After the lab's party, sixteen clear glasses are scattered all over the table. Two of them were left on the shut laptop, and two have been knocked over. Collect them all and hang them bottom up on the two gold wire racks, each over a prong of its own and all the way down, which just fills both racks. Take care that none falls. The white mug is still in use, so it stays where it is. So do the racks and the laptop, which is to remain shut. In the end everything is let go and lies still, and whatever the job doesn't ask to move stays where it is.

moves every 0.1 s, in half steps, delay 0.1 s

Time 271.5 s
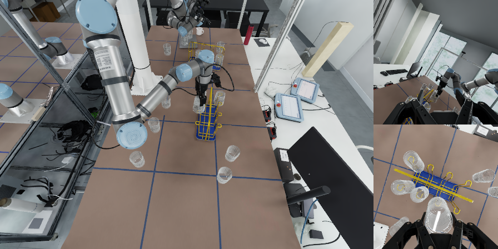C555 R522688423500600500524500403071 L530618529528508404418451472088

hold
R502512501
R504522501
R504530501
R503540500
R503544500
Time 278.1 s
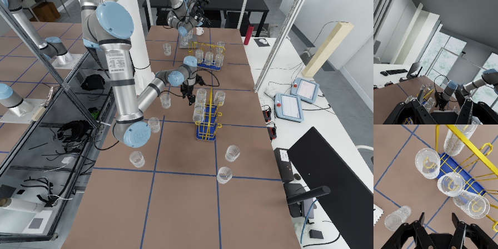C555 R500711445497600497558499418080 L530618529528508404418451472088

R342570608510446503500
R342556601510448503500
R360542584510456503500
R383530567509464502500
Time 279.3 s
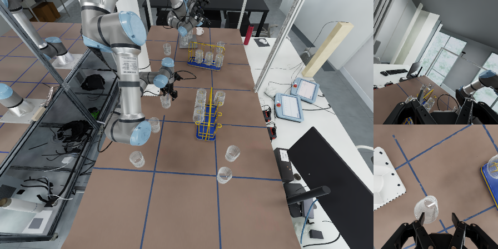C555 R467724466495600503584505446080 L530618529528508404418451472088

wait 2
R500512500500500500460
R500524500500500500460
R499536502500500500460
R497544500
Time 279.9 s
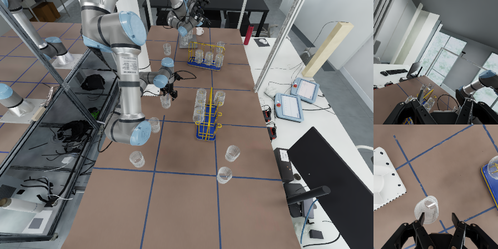C555 R467725466496600503584505446073 L530618529528508404418451472088

R496546502499502502464
R496544502499502502479
R497540500499502502491
R499528502500500500461
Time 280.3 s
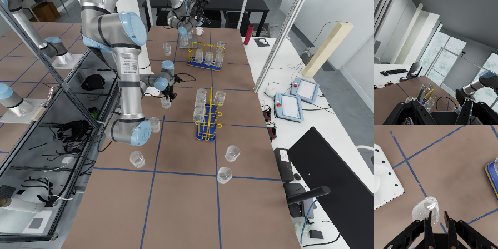C555 R467730467495600503584506446040 L530618529528508404418451472088

R499518502500500500468
R500508500500500500470
R500504500500500500470
R500490500500500500483
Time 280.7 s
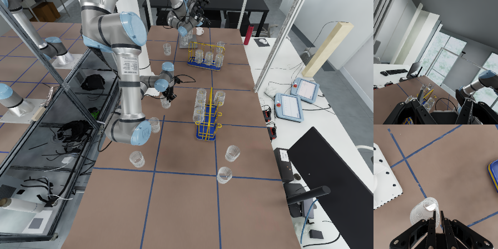C555 R467732467495600503584506446012 L530618529528508404418451472088

R500478500500500500495
R500466500500500500495
R501456498500500500495
R501452498
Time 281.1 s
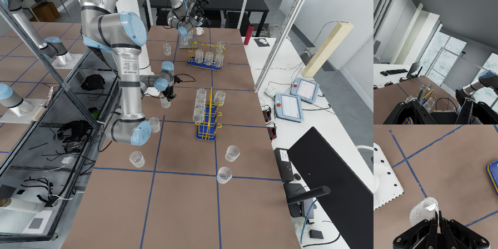C555 R467731467495600503584506446006 L530618529528508404418451472088

R501452498
R500464500
R500476500
R502486501
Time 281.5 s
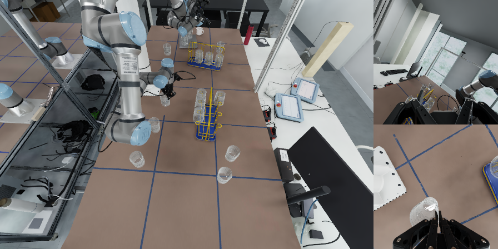C555 R466725467495600503584506446006 L530618529528508404418451472088

R502492501
R502496501
hold
hold
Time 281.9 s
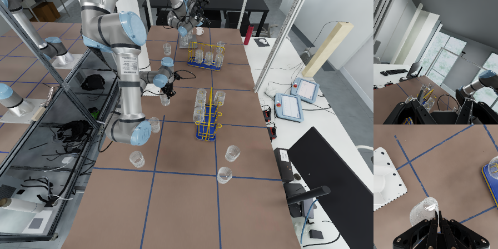C555 R467724467495600503584506446006 L530618529528508404418451472088

hold
R500500500
R496502499499500504495
R491504498500500510495
R485504496499500517494
R480506497499500524495
R474504498498500532495
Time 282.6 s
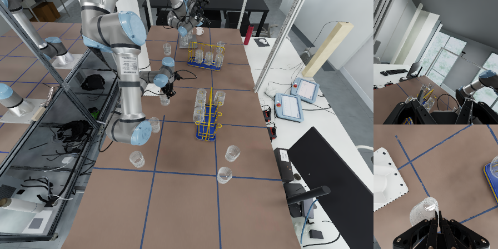C555 R466724467493600503584508446006 L530618529528508404418451472088

R469500501499500537495
R465492506502500544495
R463484512503502548495
R465472519507504553495
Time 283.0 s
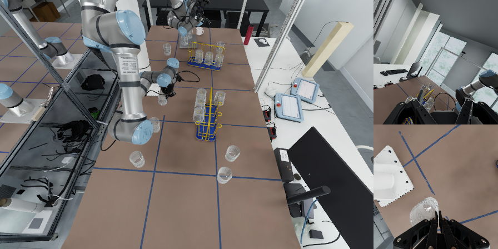C555 R462724467477597503582521446006 L530618529528508404418451472088

R468460528511508559495
R475444539517512561495
R484428553521516564494
R497412566527520563495
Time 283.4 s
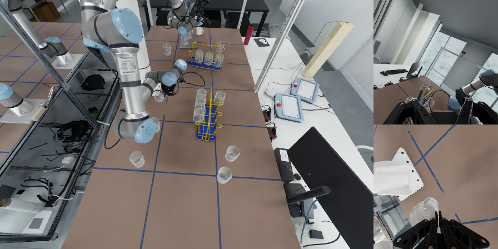C555 R458720469458591506575538445006 L530618529528508404418451472088

R515396579533524563495
R533378591538530562495
R553364601542534560495
R577348610547538557495
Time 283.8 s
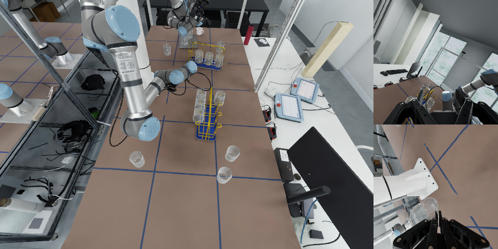C555 R459708479435573523554565446006 L530618529528508404418451472088

R601336615553542553495
R625326616556548548495
R648320613558552542495
R666314605560554536495
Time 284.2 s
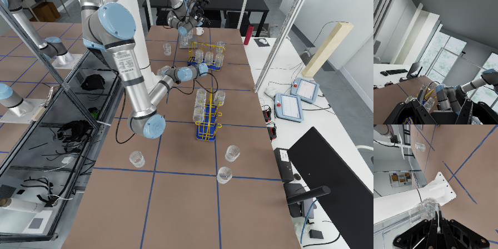C555 R467691491427552544531583453006 L530618529528508404418451472088

R634358578546542525495
R646356569544544521495
R656356559544546518495
R674344555548550517495
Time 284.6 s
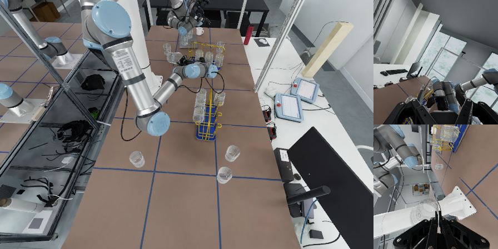C555 R486669503434527570509595471006 L530618529528508404418451472088

R687338548550552513495
R693338537550552511495
R687346525547552508495
R676358514541548506495
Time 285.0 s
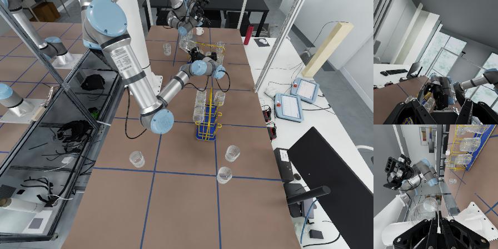C555 R508650509449508585498599490006 L530618529528508404418451472088

R659376506538544504495
R637394499530538503495
R609416496524530501495
R579440495517522501495
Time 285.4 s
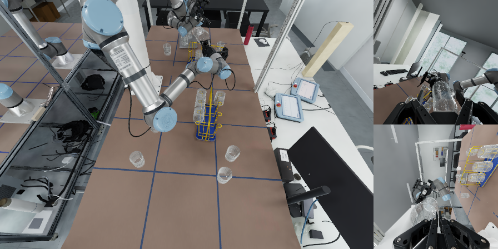C555 R525636511464494593496600505006 L530618529528508404418451472088

R551462496510514500495
R530480498506508499495
R517490498
R508496499
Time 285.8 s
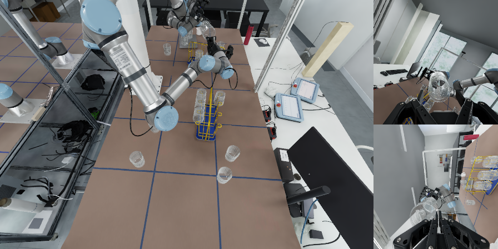C555 R534629510472487595497599512006 L530618529528508404418451472088

R506498499
hold
hold
hold
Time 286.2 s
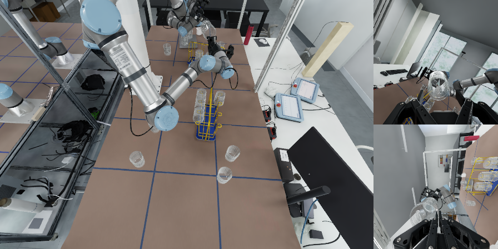C555 R535628510473487595497599513006 L530618529528508404418451472088

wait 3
R496500509 L503500490
R491498518 L506502479
R491498526 L508504470
R487498530 L508504466
R488498526 L505504471
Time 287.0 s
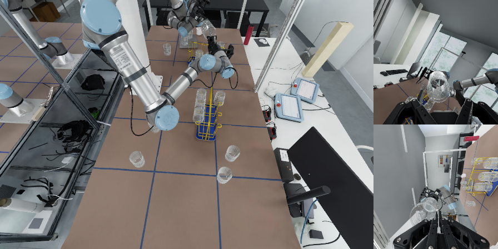C555 R535628511473487595497599512006 L530618528528508404418451472088

R491498518 L503502480
R493498512 L500502487
R495500506 L499500492500500500493
R496500505 L499500494500500500493
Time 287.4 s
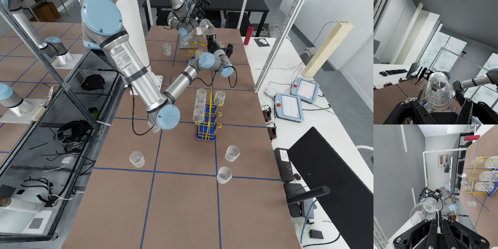C555 R534628514473487595497599512006 L531618525528508404418451472088

R496500502 L500500497500500500460
R496500502 L500500497500500500460
R496500502500500500540 L500500500500500500460
R499500502500500500540 L500500500500500500460
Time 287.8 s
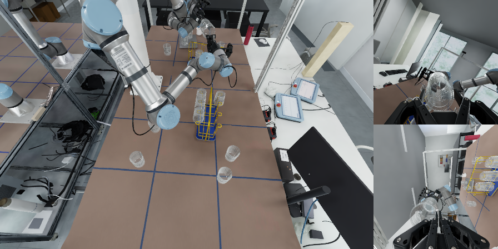C555 R534628514473487595497599512006 L531618524528508404418451472076

R502494491500500500540 L497492508500500500470
R505486484500500500540 L495482516500502500470
R508480476500500500540 L493474525500502500470
R512474469500500500540 L492466534
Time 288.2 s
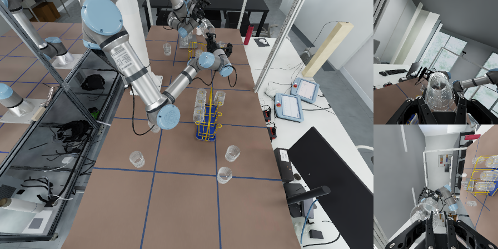C555 R534627514473487595497599513040 L531618525528508404418451472070

R512472464500500500540 L492466537
R511474466500500500540 L490466535
R509482472500500500533 L494474528
R506488479500500500519 L495482519
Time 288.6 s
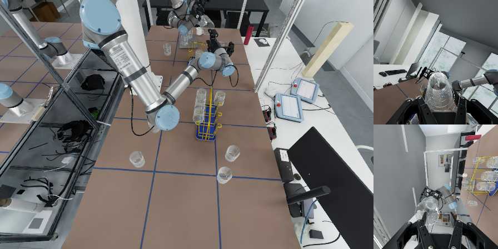C555 R535624511473487595497599513070 L530614528527508404417451473070

R505494486500500500505 L497490513
R504498491 L500494510
R503500492 L500496507
R504502495 L501498506
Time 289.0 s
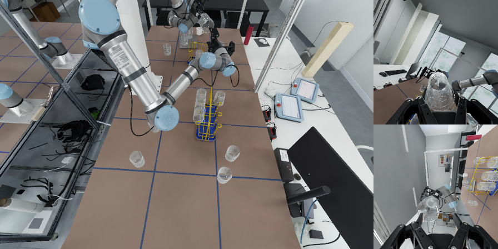C555 R535622509472486595497599513088 L529613529527508404417451473070

R504502495 L501498506
R502502497
hold
hold
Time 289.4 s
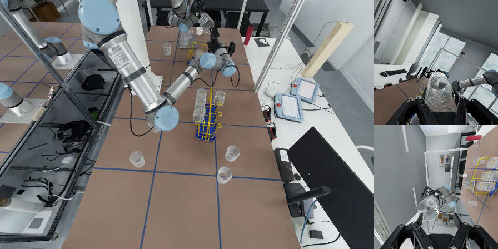C555 R535623509472486595497599513088 L529612530527508404417451473070

L500502500500498500490
L504512501504496505490
L508528503507494513490
L514548505514490521490
L519568512520486530490
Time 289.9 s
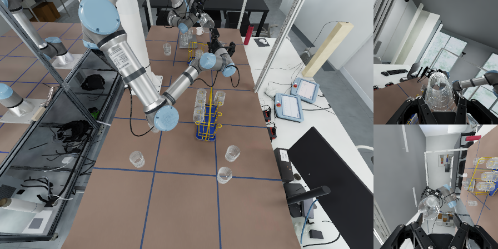C555 R535623508473487595497599513088 L530613531528509405419449471070

L523588520527482541490
L524608531531476549490
L524624544535470557490
L523640558539466565490
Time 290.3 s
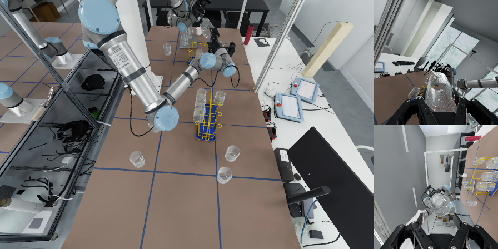C555 R535623508473487595497599513088 L533623533533523408430441460070

L518652575540460569490
L512662590542454573490
L504666609544448577490
L492668625546442578490
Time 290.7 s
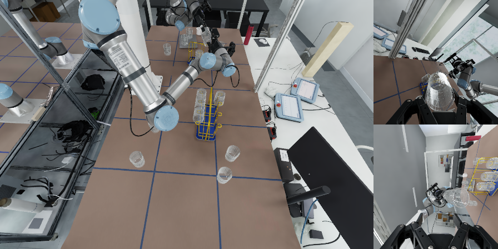C555 R535623509473487595497599513088 L535640541537547420455433440070

L480668641546438578490
L468662654546434578490
L455654667547430577490
L442642675547428574490
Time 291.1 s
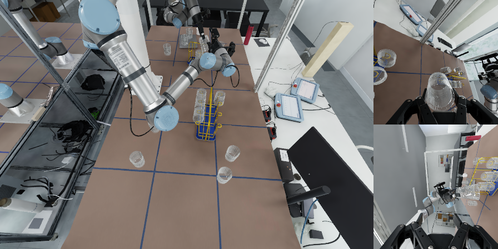C555 R535623509473487595497599513088 L534660557534573441494438421070

L431630679546426571490
L422614680546426565490
L416600678545428560490
L413584670541430554490
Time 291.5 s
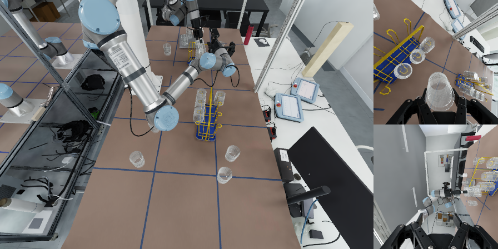C555 R535623509473487595497599513088 L527676578524591466535459416070

L410568660539434548490
L414554645536440542490
L419542629533446536490
L427532608528454529490
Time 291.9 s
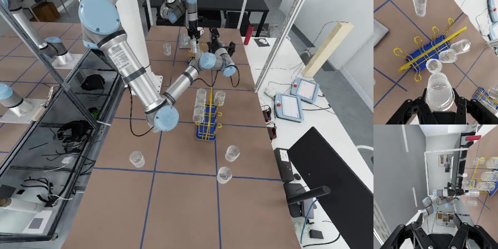C555 R535623509473487595497599513088 L517685598511598486563482425070

L440522588523464523490
L455516562517474518490
L470510540511484511490
L481506521507490508490
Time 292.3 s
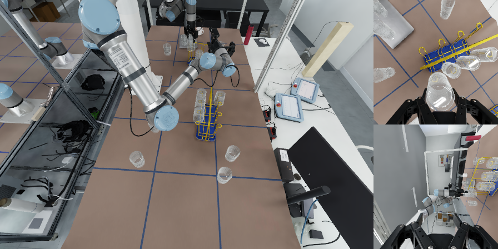C555 R535623509473487595497599513088 L510688609502600498576497435070

L490504510505494504490
L495502504
hold
hold
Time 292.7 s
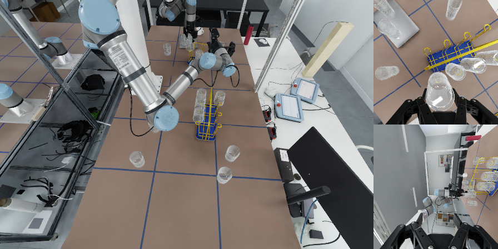C555 R535623509473487595497599513088 L508688612500600500578500438070

hold
hold
hold
hold
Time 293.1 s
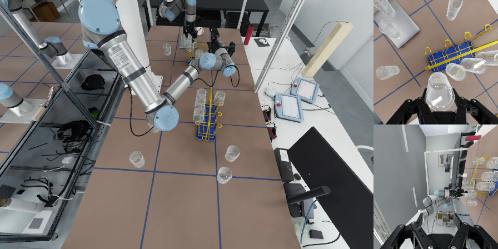C555 R535623509473487595497599513088 L508689611500600500578500438070

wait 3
L501510498
L502520494
L502532494
L501542496
L501546498
L500550500
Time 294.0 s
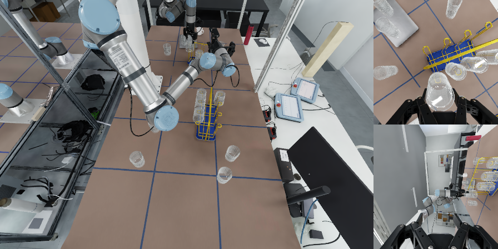C555 R535623509473487595497599513088 L508692610500600500578500438070

L499550502
L500552503
L500552503
L500544503
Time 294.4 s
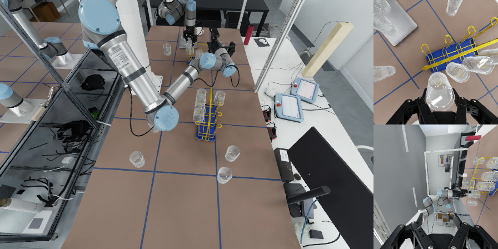C555 R535623509473487595497599513088 L508697610500600500578500438070

L499544504
L499544504
L498546503
L499548502
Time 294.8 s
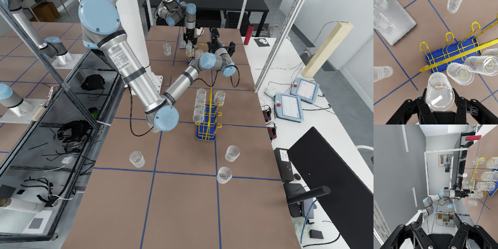C555 R535623509473487595497599513088 L508702610500600500578500438070

L499550502
L500550503
L500548503
L499544504
